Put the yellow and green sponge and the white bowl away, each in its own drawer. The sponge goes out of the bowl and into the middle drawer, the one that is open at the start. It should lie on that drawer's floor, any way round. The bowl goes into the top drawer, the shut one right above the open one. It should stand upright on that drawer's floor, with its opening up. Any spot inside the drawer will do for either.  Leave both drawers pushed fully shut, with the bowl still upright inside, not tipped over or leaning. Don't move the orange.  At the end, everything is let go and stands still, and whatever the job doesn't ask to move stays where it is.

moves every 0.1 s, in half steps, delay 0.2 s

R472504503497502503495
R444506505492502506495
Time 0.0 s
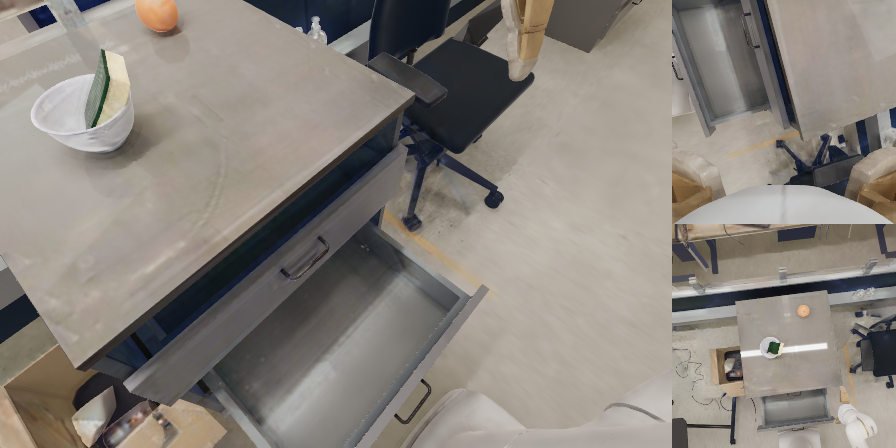C557 R531557352468594508550524417176e611521280

R401512509487502510489
R373518512483504514491
R356522514482504516486
R356522514480504515490
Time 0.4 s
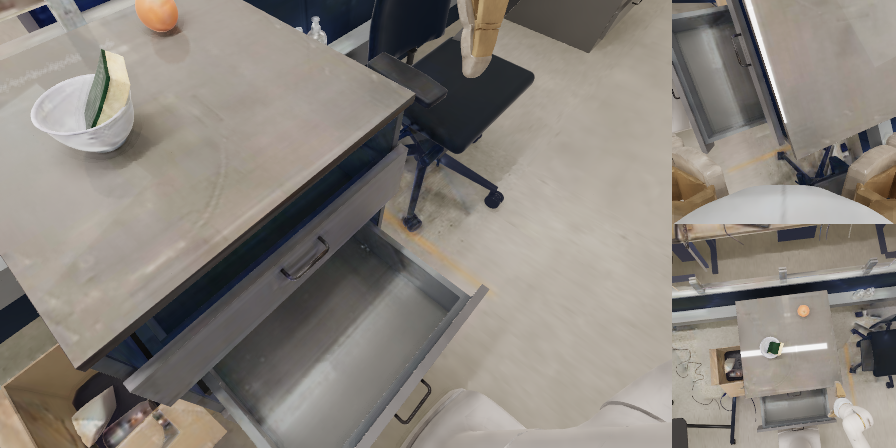C557 R514558354461592502545521413164e604523288

R354522514480504515486
R355524515480504515491
R355524515480504515486
R355524515480506515490
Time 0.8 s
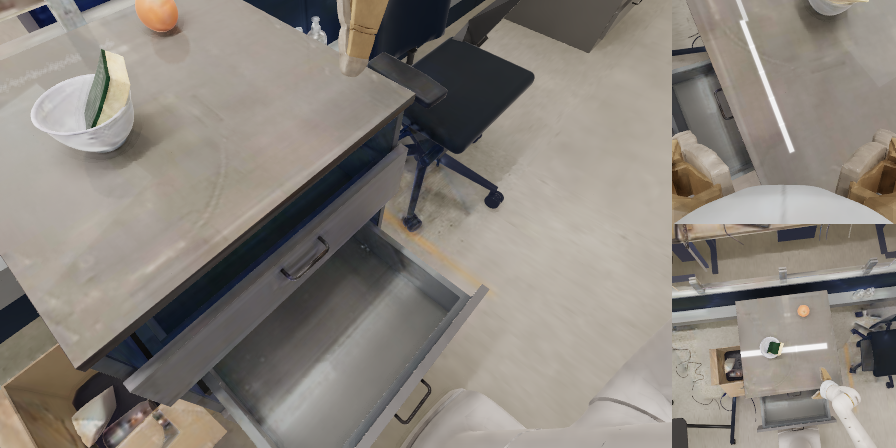C557 R482561357449585491538513409144e586529304

R356524514482506516486
R355526512482506516490
R360526512481504513487
R366526511481504513491
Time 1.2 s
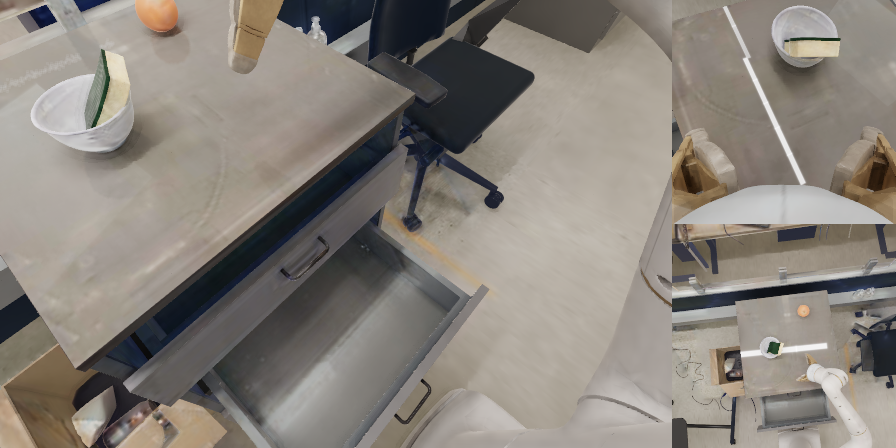C557 R453564360438577483532505406126e567537316

R396522510487504510492
R424520507491502505495
R461508504495502503500
R486508501
